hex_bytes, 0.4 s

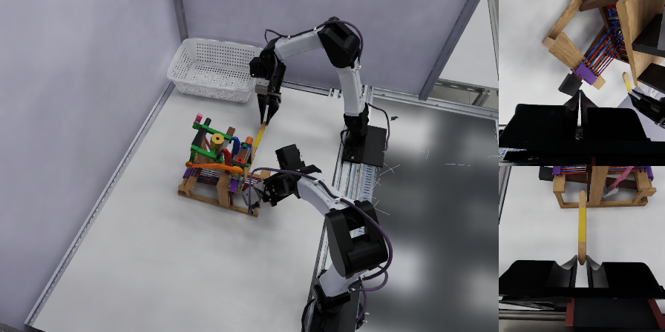R 49 986 882, -27 48 -83, -95 1 32, 15. L 66 985 608, -47 82 32, -42 -53 74, 0. Camera 1074, -1 82 57, 100 1 0

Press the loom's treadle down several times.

82F80185081E80E7FAFFF800800800800800800FFF
